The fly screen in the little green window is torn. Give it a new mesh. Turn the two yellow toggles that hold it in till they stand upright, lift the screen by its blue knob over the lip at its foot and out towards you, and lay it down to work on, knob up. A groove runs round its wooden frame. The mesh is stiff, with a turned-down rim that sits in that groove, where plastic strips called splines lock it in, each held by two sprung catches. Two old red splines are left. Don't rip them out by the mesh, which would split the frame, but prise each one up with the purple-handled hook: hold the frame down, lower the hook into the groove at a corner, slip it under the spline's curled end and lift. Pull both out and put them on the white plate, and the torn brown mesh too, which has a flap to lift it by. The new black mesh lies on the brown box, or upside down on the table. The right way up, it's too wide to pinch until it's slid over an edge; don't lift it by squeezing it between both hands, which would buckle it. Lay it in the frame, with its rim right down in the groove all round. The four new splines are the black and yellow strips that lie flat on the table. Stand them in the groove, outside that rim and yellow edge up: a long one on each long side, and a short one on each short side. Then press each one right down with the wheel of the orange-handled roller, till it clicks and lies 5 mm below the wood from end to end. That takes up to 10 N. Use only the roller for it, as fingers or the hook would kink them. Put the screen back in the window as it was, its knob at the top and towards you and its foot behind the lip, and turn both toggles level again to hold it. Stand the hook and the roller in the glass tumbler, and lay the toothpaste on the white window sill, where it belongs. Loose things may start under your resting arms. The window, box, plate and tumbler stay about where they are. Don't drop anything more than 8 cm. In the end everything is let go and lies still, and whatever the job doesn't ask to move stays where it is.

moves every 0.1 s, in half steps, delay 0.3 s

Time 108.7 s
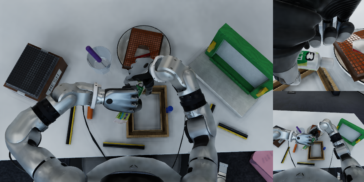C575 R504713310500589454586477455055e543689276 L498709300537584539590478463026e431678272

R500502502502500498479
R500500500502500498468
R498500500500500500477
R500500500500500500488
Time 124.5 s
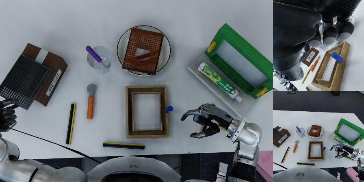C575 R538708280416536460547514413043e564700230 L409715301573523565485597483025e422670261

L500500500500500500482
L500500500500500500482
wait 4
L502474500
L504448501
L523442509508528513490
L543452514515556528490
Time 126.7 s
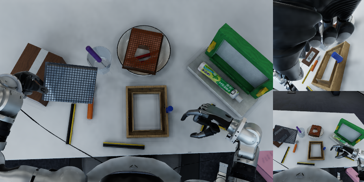C575 R538708280416536460547514413043e564700230 L440696308568570479458561568021e420658255

L584476509546586534490
L584474505546586532490
L587476497547586530490
L588476493549588528490
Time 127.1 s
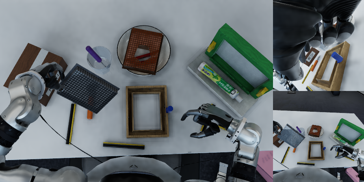C575 R538708280416536460547514413043e564700230 L454691310539588472491533594021e420658256

L590478487549588526490
L589478483549588526490
L589480479547588526490
L585482479547588526490
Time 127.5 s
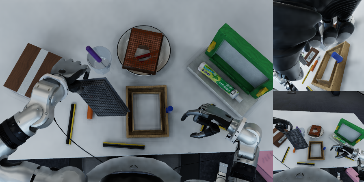C575 R538708280416536460547514413043e564700230 L469688307511598484537511592021e421659260

L582490474547588528490
L576494469545586530490
L569500466542586532490
L563504464540586533490e536512547
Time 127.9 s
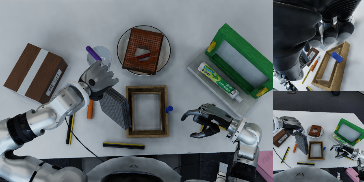C575 R538708280416536460547514413043e564700230 L484686302493599510579499562021e424660266

L557510463540586533490e542510548
L555510463540584533490
L551510466542584534490
L549518462538584535490
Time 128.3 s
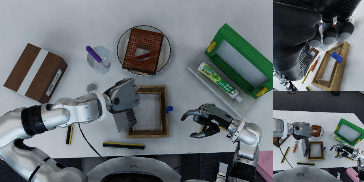C575 R538708280416536460547514413043e564700230 L496689294488592537599508513021e430661274

L543522465537582539490
L541524467537580541490
L534528472539576545490
L529532476540574549490
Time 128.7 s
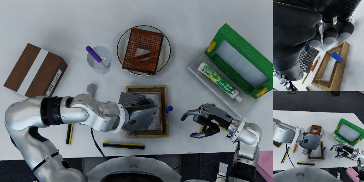C575 R538708280416536460547514413043e564700230 L504691287497578563589531467021e441660282

L525534479542572552490
L522536483542570552490
L518536486542570552490e599496501
L515536490542570550490e596502492
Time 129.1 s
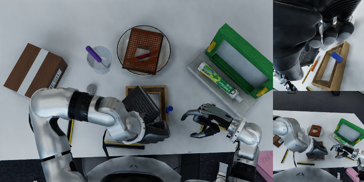C575 R538708280416536460547514413043e564700230 L510697281511562578552563443021e457656287

L512540498535554539490
L512546504529540528490
L509556509514520514490
L506562515507510505490
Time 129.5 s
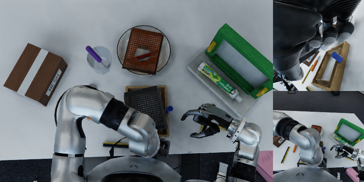C575 R538708280416536460547514413043e564700230 L512704278529549582506585447021e472656287

L504540515e502524500
L507514509506504501490e506500499
L506500503
L504500499
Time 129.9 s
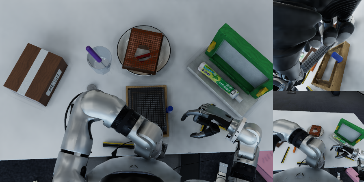C575 R538708280416536460547514413043e564700230 L512715280532547582496587451021e477662287

L506498497
L506498497
L504498499
L504498499
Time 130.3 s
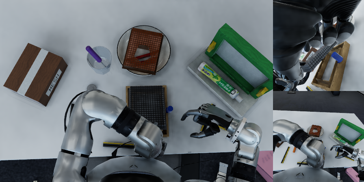C575 R538708280416536460547514413043e564700230 L512715280533546583495588453021e477662287

hold
hold
hold
hold
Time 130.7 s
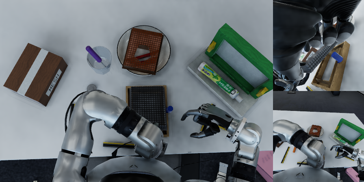C575 R538708280416536460547514413043e564700230 L513715280533546582495588453021e478662286

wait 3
L498510502
L495520505
L495532505
L494534503501500504490
L496524503e504504499
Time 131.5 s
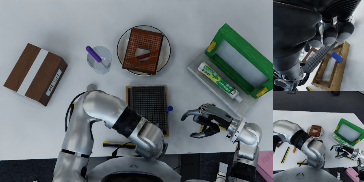C575 R538708280416536460547514413043e564700230 L513716280534546582496588453021e478663286

L496520503e504500499
L496520503
L498522502
L498518500
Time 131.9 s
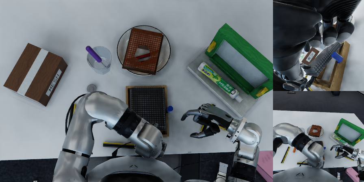C575 R538708280416536460547514413043e564700230 L513720281533546583495588453021e478666286

L498518502
L496518501
L496518501
L498512500
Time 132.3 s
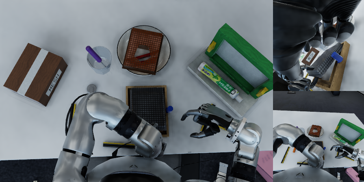C575 R538708280416536460547514413043e564700230 L513723281533546583495588453021e478667286

L498508500
L498506500
L496504498
L496504498
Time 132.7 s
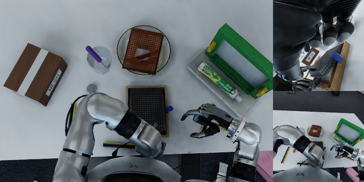C575 R538708280416536460547514413043e564700230 L513724282532545583495588454021e478668286

L496504498
L496504498
L496502498
hold
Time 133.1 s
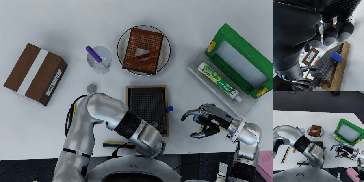C575 R538708280416536460547514413043e564700230 L513724282533545583495589454021e478668286

L498502500498500500508
hold
hold
hold
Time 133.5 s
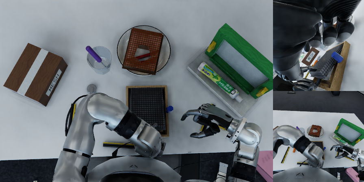C575 R538708280416536460547514413043e564700230 L513725281533545583495588454021e478668286

hold
L500500500500500500514
L500500500500500500513
L500500500500500500505
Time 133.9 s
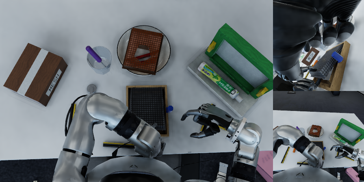C575 R538708280416536460547514413043e564700230 L513725282533545583495588454021e478668286

hold
hold
hold
L501498494
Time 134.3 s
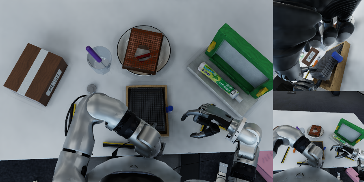C575 R538708280416536460547514413043e564700230 L512725281533546582495588453026e478668286

L502498486
L501498474
L501498464
L501482474
L500464486
L501452494
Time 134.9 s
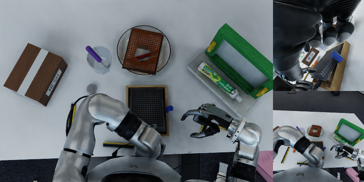C575 R538708280416536460547514413043e564700230 L513725279533545583495589454026e479668286

L501452494
L501470494
L501486494
L501496496
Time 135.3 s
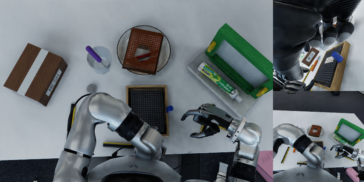C575 R538708280416536460547514413043e564700230 L513718278533545583495589454026e480665286

hold
hold
hold
hold
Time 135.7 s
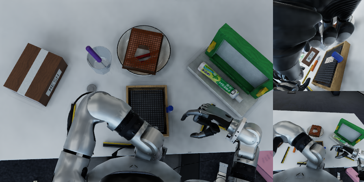C575 R538708280416536460547514413043e564700230 L513716277533546583495588453026e480663286

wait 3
L483494510482480496500
L465490520465460491500
L455488522453448490500
L458488517449450487500
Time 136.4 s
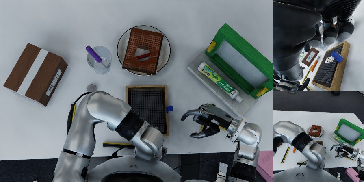C575 R538708280416536460547514413043e564700230 L512716278531547583497587451026e476663286

L453490520449450485500
L449492524450448483500
L446494525452448484500
L442496527454448484500
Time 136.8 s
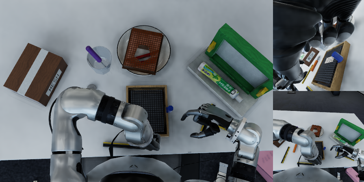C575 R538708280416536460547514413043e564700230 L502714282508570571522569431026e461664288

L436502528456446482500
L428506527458446481500
L422510526460444481500
L416512526460444481500
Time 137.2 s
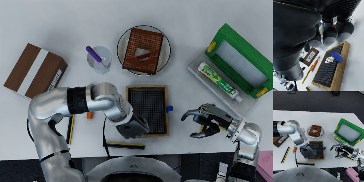C575 R538708280416536460547514413043e564700230 L491714286494588547553543427026e445667284

L408518523462442481500
L402522522466440480500
L397530517470438482500
L392534512474438483500
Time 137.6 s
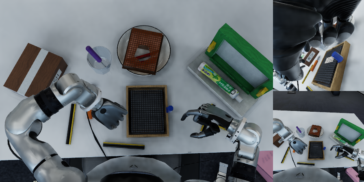C575 R538708280416536460547514413043e564700230 L475717290491598519580518443026e432669275

L384542505475438487500
L379546501477438487500
L419530500487460494500
L458514501494480499500
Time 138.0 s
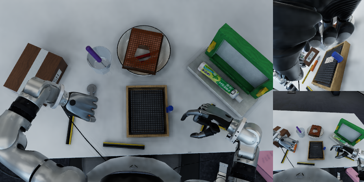C575 R538708280416536460547514413043e564700230 L457722292499600498597501477026e426670268

L488502498
L492504497
L496504498
L496504498
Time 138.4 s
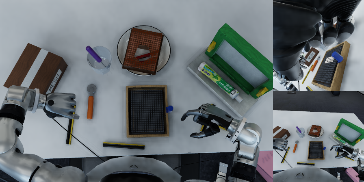C575 R538708280416536460547514413043e564700230 L448726292503600492600497495026e424672265

L496502498
hold
hold
hold
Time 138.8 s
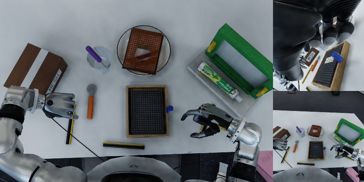C575 R538708280416536460547514413043e564700230 L447726292503600492600497495026e424672265

hold
L500506498
L500512498
L500514498
L500516500
L500516498
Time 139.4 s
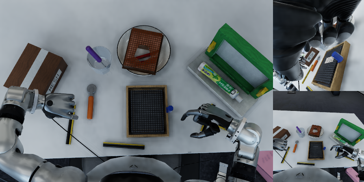C575 R538708280416536460547514413043e564700230 L447727292503600492600497495026e424672265

L502514498
L502514498
L500516498e505498509
L500516498e505496509
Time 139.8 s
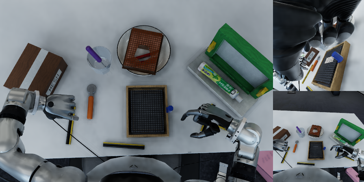C575 R538708280416536460547514413043e564700230 L447729291503600492600497495026e425673266

L502514498
L501516496
L502514500
L502514500
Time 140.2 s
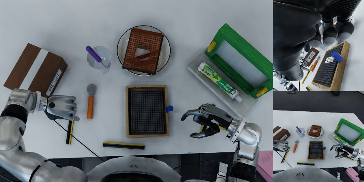C575 R538708280416536460547514413043e564700230 L447732291502600492600498495026e425674267

L500514500
L500516498
L500500500
L500500500500500500500
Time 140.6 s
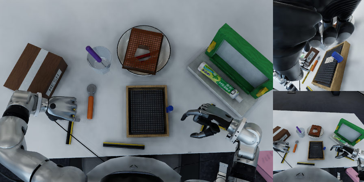C575 R538708280416536460547514413043e564700230 L447734291503600492600496495026e426675267

L500498498
hold
hold
hold
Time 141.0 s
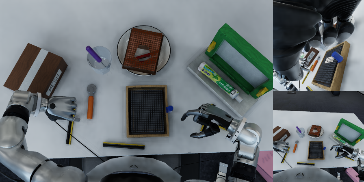C575 R538708280416536460547514413043e564700230 L447734291504600492600496496026e426675267

L498504498500500502493
L500508498500502502493
L500508498500502502490
L500508498500502502492
L504506499500502500492
L504506499500502500494
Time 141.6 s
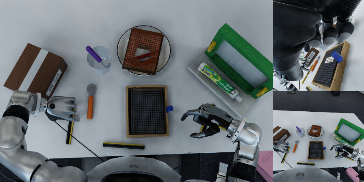C575 R538708280416536460547514413043e564700230 L447734291503600492600497495019e426675267

L504506499
L504506499
L504506499
L504506499500502500490
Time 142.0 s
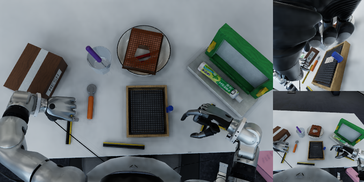C575 R538708280416536460547514413043e564700230 L447734291503600492600497495013e426675267

L504506499500502500490
L504506499500502500490
L504506499
L504506499
L504506499
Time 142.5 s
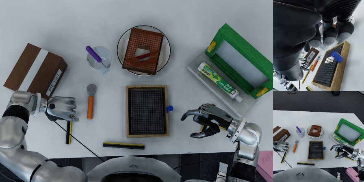C575 R538708280416536460547514413043e564700231 L447734291503600492600497495013e425673267

L504506499
L504506499
L504506499
L504506499
L504506499
L504506499
L504506499
R508508519513504479500 L504470499
R515516540526508457500 L504436499
R524522549537506444500 L526418505502502498490
R526524548542502443500 L543424512504502497490
R531528542545496445495 L579446526513504494490
R536532537545490445495 L606464540523506493490
R539536529543480447500 L625476546525502491490
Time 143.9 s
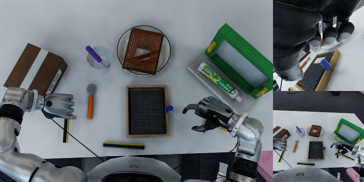C575 R541711288428564472549517415043e565700235 L448723292501600494600499495013e424669266

R541538525543474449500 L633478547524496489490
R546544516536464452495 L636480544517490490490
R554550507530458453495 L636482540511486489490
R565562494518450454495 L637486532503482490490
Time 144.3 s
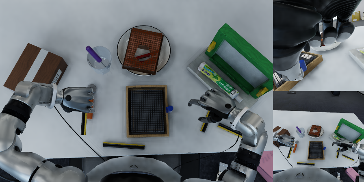C575 R547716294455588488563522426042e566698242 L467720298502600506600498493013e426670268

R581580480503446448500 L634490525497480492490
R558558485497460463500 L633496513487480494490
R546538490499474474500 L632502505478482499490
R519520492500488488500 L611516498473484503490
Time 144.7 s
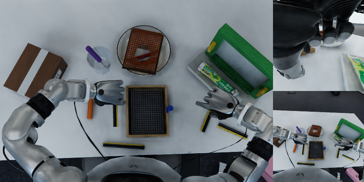C575 R555723296478597494584516447034e570692248 L491720303505599509600494501013e435676275

R500506500 L589526495475486505490e580536520
Re508484497 L549536498486490502490e552532507
R501498504e510478497 L524536503494496499490
R499498504 L505518509
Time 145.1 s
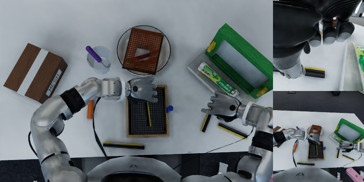C575 R561728294490599491590505457034e573685249 L511724302503600495599497510013e447682281

R497498506 L506506501
R503496504 L506496497
R504496502 L506496497
L508496497
